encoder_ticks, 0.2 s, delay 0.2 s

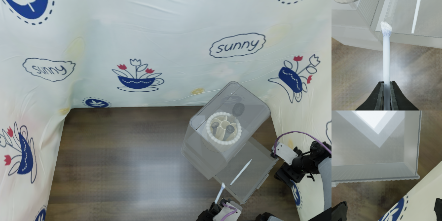R joints -34 82 56 -61 -6 -77, 210 -434 120, 11 5 -99, 68 -74 3, 89. L joints -94 117 94 -51 -44 -50, 82 -140 160, 67 -25 -70, -53 -82 -22, 6. Camera 60 40 938, 45 -3 -89, -3 -100 2
1657,2977,2684,1356,1980,1171,89,977,3381,3121,1463,1550,1477,6

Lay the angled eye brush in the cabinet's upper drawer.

1655,2977,2688,1326,1983,1163,90,996,3445,3229,1525,1603,1610,0
